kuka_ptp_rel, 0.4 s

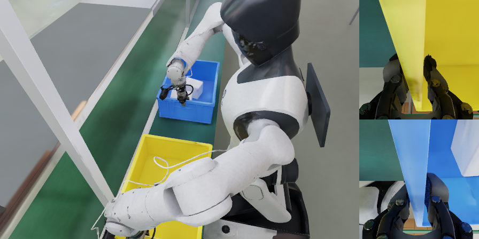R joints 44 -51 -66 -106 52 31 48, 328 -274 151, -18 -1 -98, 2 -100 1, 14. L joints 137 43 -95 -88 -44 0 -48, 342 458 137, -15 0 -99, 0 -100 0, 13. Camera 176 645 1042, 13 -66 -74, -98 -19 0

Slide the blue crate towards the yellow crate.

R: PTP_REL {A1 -3.66, A2 -4.17, A3 5.89, A4 -0.12, A5 5.30, A6 5.35, A7 -3.05}
R: GRIP(0.0)
L: GRIP(0.0)
